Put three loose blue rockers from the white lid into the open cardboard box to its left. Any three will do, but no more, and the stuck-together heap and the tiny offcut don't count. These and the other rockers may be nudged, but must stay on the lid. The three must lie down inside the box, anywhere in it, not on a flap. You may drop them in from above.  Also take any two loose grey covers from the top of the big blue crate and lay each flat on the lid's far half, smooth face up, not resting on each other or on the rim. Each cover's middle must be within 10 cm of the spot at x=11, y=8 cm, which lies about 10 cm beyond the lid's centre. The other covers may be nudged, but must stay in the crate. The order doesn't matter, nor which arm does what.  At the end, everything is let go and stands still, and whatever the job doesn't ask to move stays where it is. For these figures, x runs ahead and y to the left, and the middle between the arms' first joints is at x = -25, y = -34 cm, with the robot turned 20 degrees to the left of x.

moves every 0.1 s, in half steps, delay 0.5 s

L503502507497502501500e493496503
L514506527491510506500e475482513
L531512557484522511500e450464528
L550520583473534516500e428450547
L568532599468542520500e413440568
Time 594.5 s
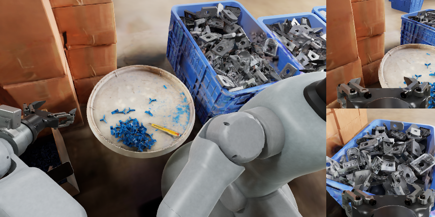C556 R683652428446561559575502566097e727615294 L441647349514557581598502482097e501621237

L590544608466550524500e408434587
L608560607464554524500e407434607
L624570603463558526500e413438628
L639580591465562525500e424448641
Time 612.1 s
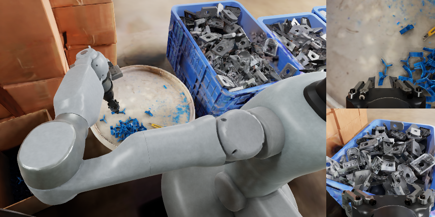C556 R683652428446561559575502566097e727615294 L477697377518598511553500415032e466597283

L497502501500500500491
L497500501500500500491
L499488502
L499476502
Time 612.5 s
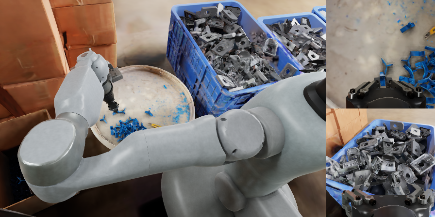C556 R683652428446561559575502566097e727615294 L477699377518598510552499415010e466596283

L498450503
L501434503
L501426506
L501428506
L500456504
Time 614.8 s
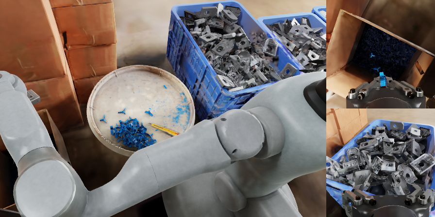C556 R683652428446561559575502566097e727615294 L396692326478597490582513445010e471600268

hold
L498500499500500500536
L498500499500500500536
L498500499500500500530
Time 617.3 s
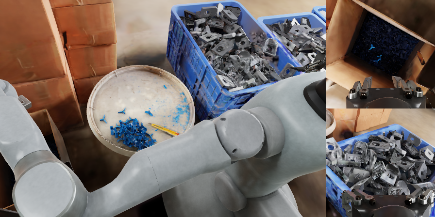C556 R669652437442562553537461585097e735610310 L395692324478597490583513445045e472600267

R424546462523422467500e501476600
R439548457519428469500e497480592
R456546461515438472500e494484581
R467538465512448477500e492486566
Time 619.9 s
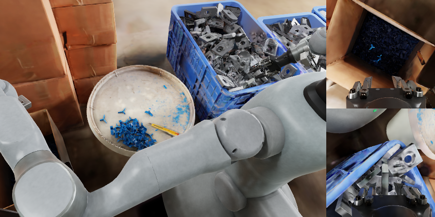C556 R631677428445583509420445524040e737599359 L395692324478597490583513445045e472600267

R501502498498500499471
R501502498500500500486
R500502500500500500486
R501502498500500500486
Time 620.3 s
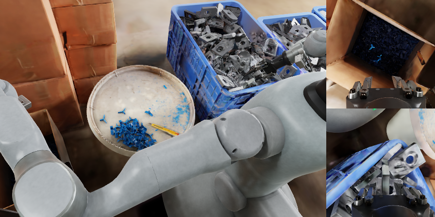C556 R629681428445583508420445524029e737599362 L395692324478597490583513445045e472600267

R501494498
R504486498
R508466498
R509448501
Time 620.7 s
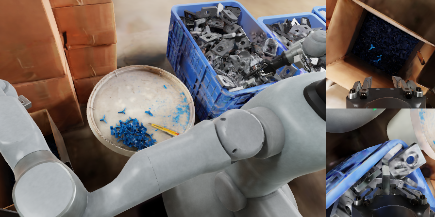C556 R629681428445583508420445524014e737599362 L395692324478597490583513445045e472600267

R511426502
R513412501
R485400505510492511490
R458394507516484519490
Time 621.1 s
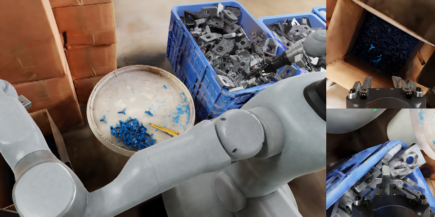C556 R630678427446584507420446525014e737599361 L395692324478597490583513445045e472600267

R440402498517480522490
R434410492517480522490
R456448491510486514490
R483482497504494505490
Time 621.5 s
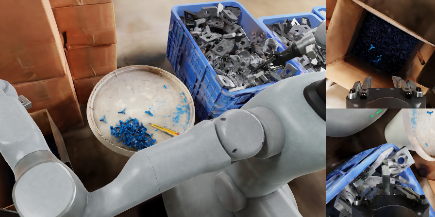C556 R631663427444582507421444522014e738600358 L395692324478597490583513445045e472600267

hold
hold
hold
R496500502e500498504
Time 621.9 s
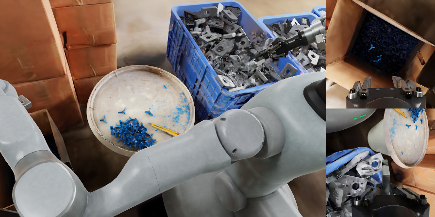C556 R620646426432573507427432507014e738600359 L395692324478597490583513445045e472600267

R488504511e496494518
R475508522499500497490e489488540
R458514530e480482563
R441522538e471480581
R424532542499498497490e459478597
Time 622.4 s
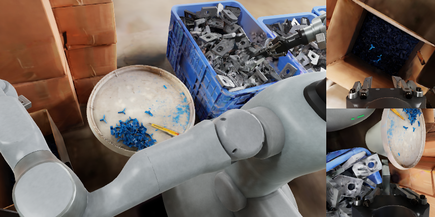C556 R620646426432573507428431506014e737600361 L395692324478597490583513445045e472600267

R408542542499496494490e443480611
R387546541502494497490e428484620
R369550536503492499490e412492622
R355558525503492499490e396502621
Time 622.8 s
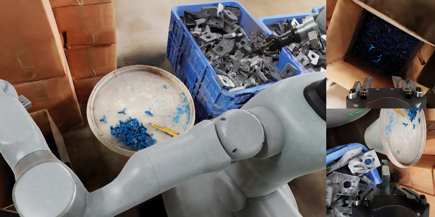C556 R612649432432573508427432507014e733597371 L395692324478597490583513445045e472600267

R339564513506490501490e379510618
R323564496507488504490e367520608
R313566478506488506490e355530596
R307562458508486510490e348538582
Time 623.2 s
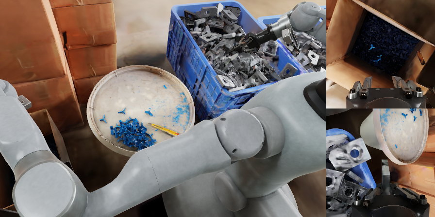C556 R591658441433574507426433504014e720595392 L395692324478597490583513445045e472600267

R306554438509484512490e345544564
R309548421508486514490e344550546
R316538406507486516490e347552530
R327528395507486516490e355550513
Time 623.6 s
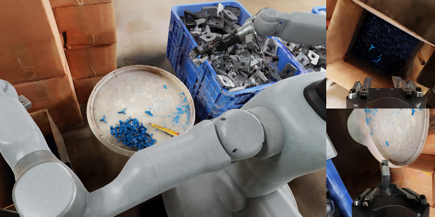C556 R558670443431572507428431497014e696598412 L395692324478597490583513445045e472600267

R343516393506486518490e367546502
R360506392504486517490e382542493
R384502402505490515490e400536487
R407496414503492514490e420530485
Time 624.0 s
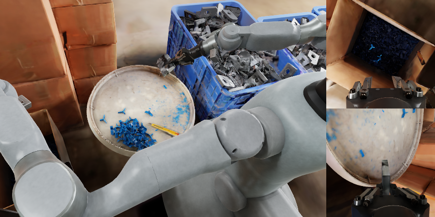C556 R521680430423564505436424486014e667607422 L395692324478597490583513445045e472600267

R434494433501494510490e443520486
R462496462500496507490e466512491
R483498485e486504496
hold
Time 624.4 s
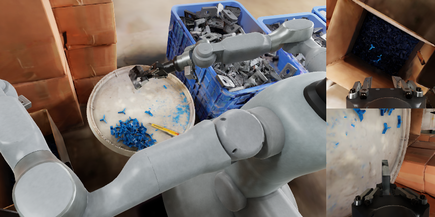C556 R493681411416554501447418478014e645615422 L395692324478597490583513445045e472600267

hold
hold
hold
R500512500
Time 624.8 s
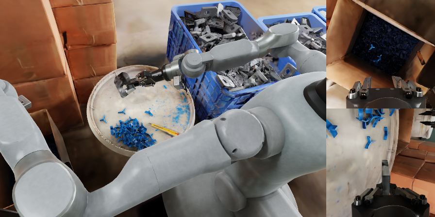C556 R484681401413550499452416476014e635618420 L395692324478597490583513445045e472600267

R500524500
R503532499e487490499
R502524501e485480502
R501526503
R500530500
R500532500
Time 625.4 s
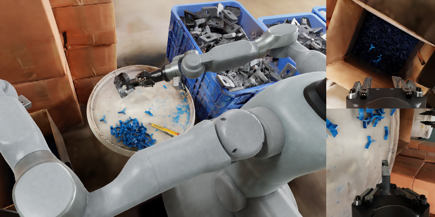C556 R484683401413550499452415476014e635618420 L395692324478597490583513445045e472600267

R500520500e487488499
R502516501e486482500
R501518503
R502516501501500498514
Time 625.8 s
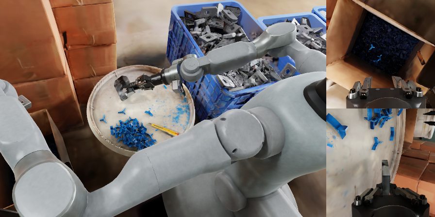C556 R484688401413550499452416476014e633617420 L395692324478597490583513445045e472600267

R500506500501500498514
R498500499500500500513
hold
hold
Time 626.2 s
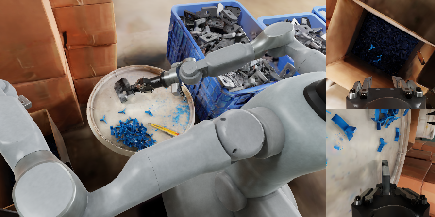C556 R484692401413550499452415476014e631617420 L395692324478597490583513445045e472600267

hold
hold
R512500507503500495500
R523502512504500490500
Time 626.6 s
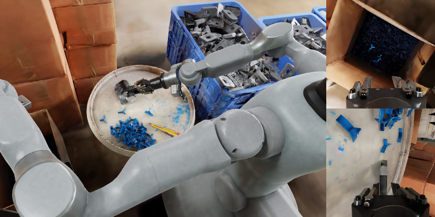C556 R484693401413550499452416476027e631617420 L395692324478597490583513445045e472600267

R520500510503500492500
R521504508503500492500
R525508509504500490500
R521504508504500493500e501474506
R522504507504500493500e502474504
R526506507505498492500
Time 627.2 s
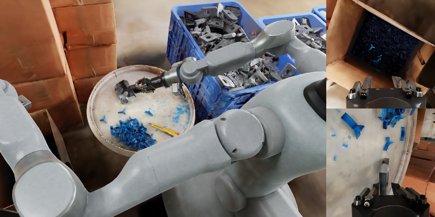C556 R486693403415553500448418475027e631614420 L395692324478597490583513445045e472600267

R522504507503500492500
R525488506494504494500
R529474502488506497500
R547446508480510497540
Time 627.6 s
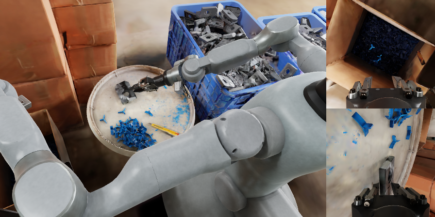C556 R490694405418558502444422473027e633611421 L395692324478597490583513445045e472600267

R565430510473516495540
R573414512470518495540
R572416509469516497531
R573416512469516497519
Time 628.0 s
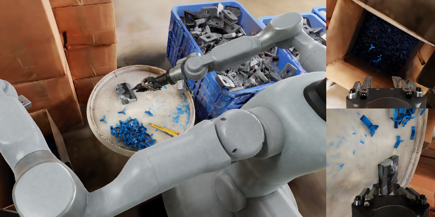C556 R495692406421561502440423476027e637607423 L395692324478597490583513445045e472600267

R573418512469518497509
R571416514470518495500
R573418512470516495500
R564422514475516499500
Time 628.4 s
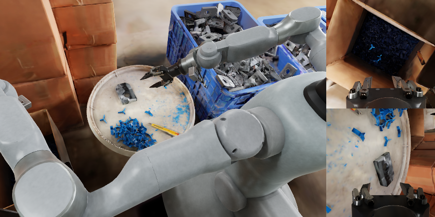C556 R509678408424564497436424500078e651601424 L395692324478597490583513445045e472600267

R558432513478514498500
R534462507487508499500
R510482506
R502500497
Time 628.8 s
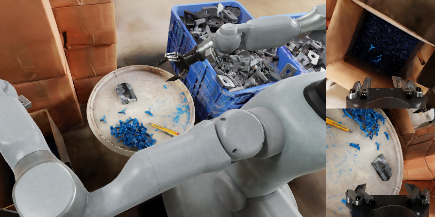C556 R523663409426566492434429525087e667597423 L395692324478597490583513445045e472600267

R500500496
hold
hold
hold
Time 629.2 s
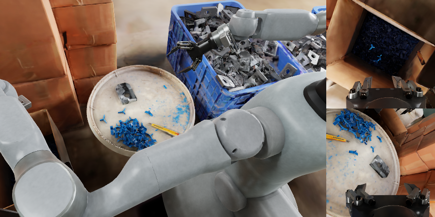C556 R530655411426566490435433536087e677594421 L395692324478597490583513445045e472600267

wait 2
R519508512498504496500e512500496
R566530541487514487500e544498485
R629556573474528477500e586498469
R686572590462542470500e620500447
R722572579452550470500e640502427
R731560552446550473500e643504407
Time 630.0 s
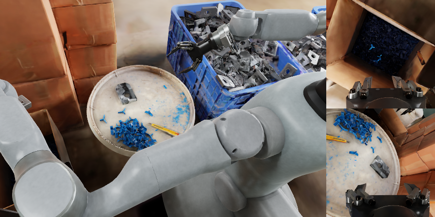C556 R531655411426566490435434537087e680594420 L395692324478597490583513445045e472600267

R720546522443548481500e630506397
R683526501448544489500e611506397
R641514489458534495500e583506413
R585504489475522499500e550504442
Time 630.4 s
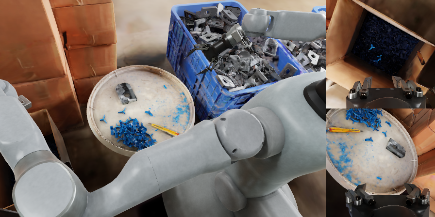C556 R564667423437576487438460567087e697594411 L395692324478597490583513445045e472600267

R536502499491510499500e521502473
R509500501
hold
hold
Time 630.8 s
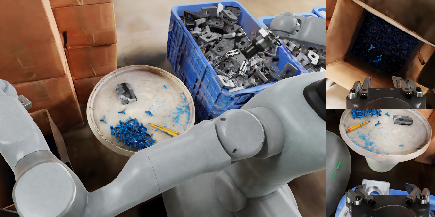C556 R600673423439575476458495591087e718595395 L395692324478597490583513445045e472600267

hold
R497510498497500505500
R493522496495500511500
R495532497494500513500
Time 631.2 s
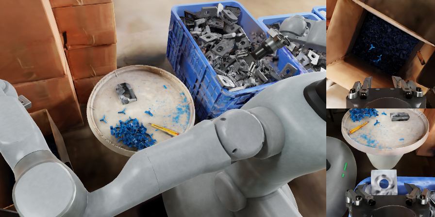C556 R605674423438575476462499593087e723596390 L395692324478597490583513445045e472600267

R498522499496500507500
R494520501496502507500
R485520498496500514500
R490520496496500510500
R490520496495500508500
R482516496495500511500
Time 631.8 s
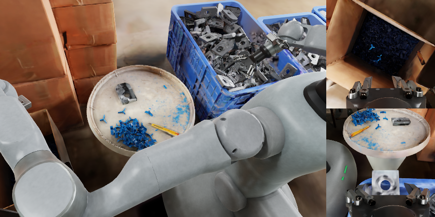C556 R604678421433569473461499592087e722598390 L395692324478597490583513445045e472600267

R490518496496502507500
R490514496
R485514498498500503500
R489512495498498503462
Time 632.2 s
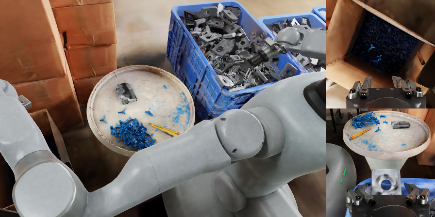C556 R601680421428563471461498592087e722599391 L395692324478597490583513445045e472600267

R496506500499500502462
R499502502500502500472
R499502502500500500480e498492503
R499502502500500500480e497492505
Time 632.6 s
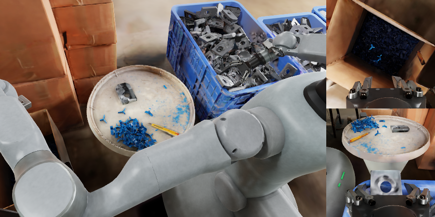C556 R598683420425559470462498592087e721601392 L395692324478597490583513445045e472600267

R500502500500500500480
R500492500
R500482500
R497454501
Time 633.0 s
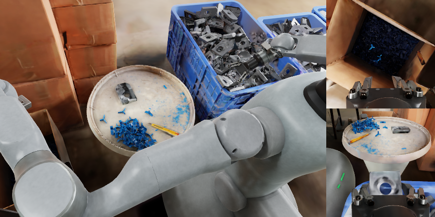C556 R598684419425559470462498592070e720601393 L395692324478597490583513445045e472600267

R494432501
R484414499505498492490
R476408497509496482490
R451406491512494477490
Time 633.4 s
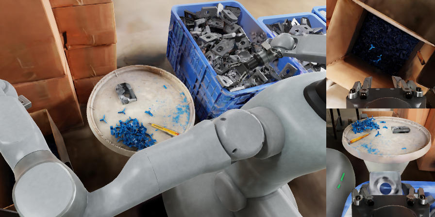C556 R598683419425559470462498592070e720600393 L395692324478597490583513445045e472600267

R438416485514492473490
R456448484510492485490
R480478490504494498490
R500502496
